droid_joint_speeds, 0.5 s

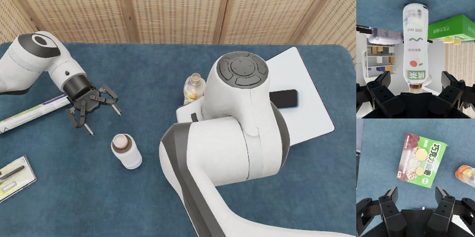R joints -2 -24 28 -152 14 130 -140, 356 -82 233, 1 -1 -100, 94 34 1, 63. L joints 43 48 -32 -101 -18 75 -78, 409 218 152, -70 -69 -18, 70 -71 1, 85. Camera 147 -8 863, 38 3 -92, 8 -100 1

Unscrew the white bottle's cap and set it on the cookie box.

[0.00, -0.03, -0.03, 0.00, -0.01, -0.03, -0.02, 0.26, 0.00, 0.00, 0.00, 0.01, 0.00, 0.00, 0.00, 0.00]
